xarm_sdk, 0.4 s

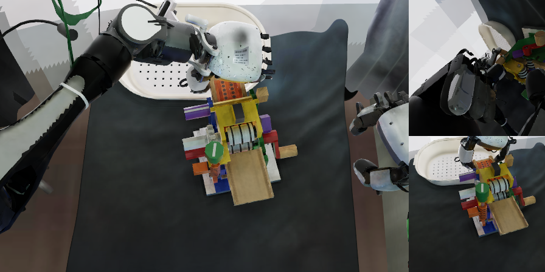R 405 -182 188, 17 56 -81, -91 -22 -34, 34, tips 14 104 81, 16 44 86, 20 76 14, 36 76 4, 53 77 -6. L 549 27 102, -36 -11 -93, 28 -96 1, 59, tips 42 -112 63, 39 -29 68, 22 -65 6, 36 -66 -10, 51 -64 -22. Camera 148 15 843, 36 5 -93, 8 -100 -2
right.set_servo_cartesian([405.0, -181.9, 188.3, -157.1, 28.1, -65.1])
right.set_gripper_position(315)
right.move_thumb(13.7, 104.1, 81.0)
right.move_index(16.2, 43.7, 85.8)
right.move_middle(20.0, 76.1, 13.7)
right.move_ring(35.9, 76.3, 4.1)
right.move_little(52.8, 76.7, -5.8)
left.set_servo_cartesian([549.1, 27.0, 102.5, 179.3, 22.0, 16.0])
left.set_gripper_position(524)
left.move_thumb(41.9, -112.0, 63.3)
left.move_index(38.7, -28.6, 67.6)
left.move_middle(22.1, -65.3, 5.9)
left.move_ring(36.0, -66.0, -10.0)
left.move_little(51.0, -64.3, -22.3)

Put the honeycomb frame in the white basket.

right.set_servo_cartesian([405.0, -181.8, 188.2, -157.1, 28.2, -65.1])
right.set_gripper_position(369)
right.move_thumb(13.8, 103.8, 80.9)
right.move_index(16.3, 44.6, 85.5)
right.move_little(52.8, 76.7, -5.9)
left.set_servo_cartesian([578.8, 37.6, 120.3, 179.1, 12.9, 16.9])
left.set_gripper_position(136)
